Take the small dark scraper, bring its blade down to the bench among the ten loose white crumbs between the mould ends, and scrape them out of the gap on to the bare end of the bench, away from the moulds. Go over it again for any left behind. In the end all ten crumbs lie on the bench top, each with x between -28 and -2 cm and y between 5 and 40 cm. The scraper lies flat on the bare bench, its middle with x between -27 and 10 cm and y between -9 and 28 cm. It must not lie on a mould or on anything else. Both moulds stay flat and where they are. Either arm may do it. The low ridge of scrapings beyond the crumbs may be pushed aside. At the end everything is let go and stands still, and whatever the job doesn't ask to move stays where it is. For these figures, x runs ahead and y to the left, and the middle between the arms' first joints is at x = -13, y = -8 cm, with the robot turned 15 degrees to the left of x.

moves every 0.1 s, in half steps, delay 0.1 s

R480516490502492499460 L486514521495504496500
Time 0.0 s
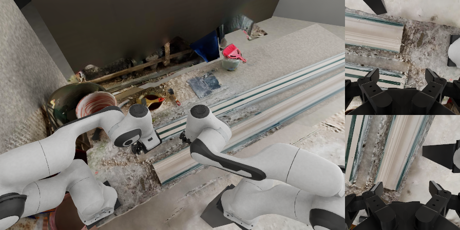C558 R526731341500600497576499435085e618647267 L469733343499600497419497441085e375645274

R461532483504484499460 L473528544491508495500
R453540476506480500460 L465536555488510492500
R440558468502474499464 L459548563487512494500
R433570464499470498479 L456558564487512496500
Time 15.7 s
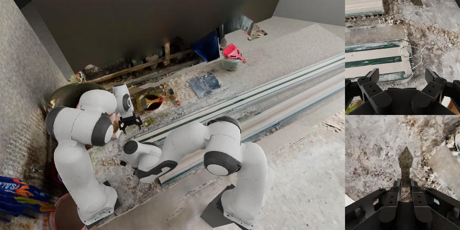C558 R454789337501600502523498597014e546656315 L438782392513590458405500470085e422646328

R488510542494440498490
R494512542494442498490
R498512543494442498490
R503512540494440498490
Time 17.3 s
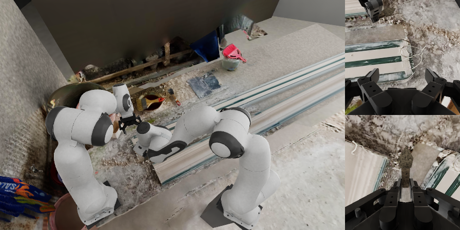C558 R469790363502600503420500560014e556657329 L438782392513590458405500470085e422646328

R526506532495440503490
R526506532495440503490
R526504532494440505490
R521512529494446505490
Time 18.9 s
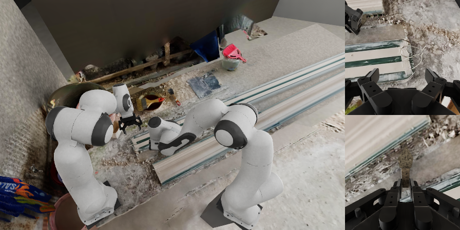C558 R482797374503600503400503504014e563659337 L438782392513590458405500470085e422646328

R475506501496500507490
R477508502496502507490
R479508502496502505490
R484508504
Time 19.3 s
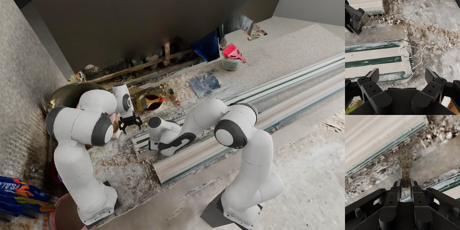C558 R480797373501600502400501504014e563660338 L438782392513590458405500470085e422646328

R491506504
R495504503
hold
hold
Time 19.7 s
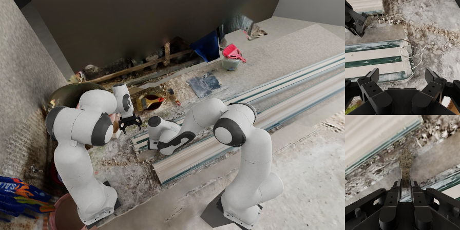C558 R479798374500600501400500505014e563661340 L438782392513590458405500470085e422646328

R502496499
R502496499
R502496499
R504496499
R504496499
R504496499
R504496499
R504496499
R504496499
R504496499
R504498499
R504498499
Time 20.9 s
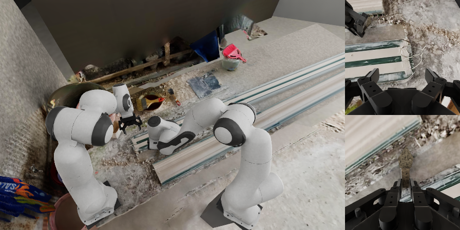C558 R478798374500600501400500505014e563661340 L438782392513590458405500470085e422646328

R505500497
R505500497
R505502497
R503502497
R502500499
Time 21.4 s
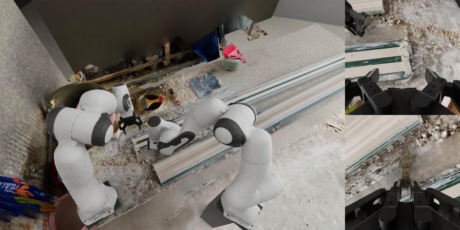C558 R479798374500600501400500505014e563661340 L438782392513590458405500470085e422646328

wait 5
R497506497
R493512496502500501490
R490518493
R488522492
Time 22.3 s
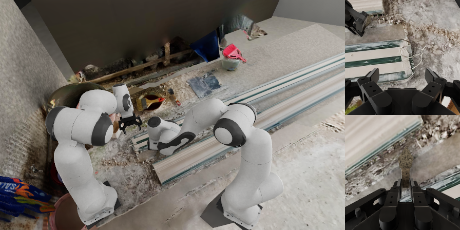C558 R479798373500600502400500505014e563661340 L438782392513590458405500470085e422646328

R485522494
R484524497
R485524500
R487524502
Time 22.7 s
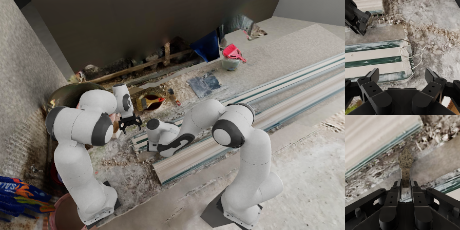C558 R478799372502600503400502505014e561661339 L438782392513590458405500470085e422646328

R485524502
R485524502
R482524503
R482524503
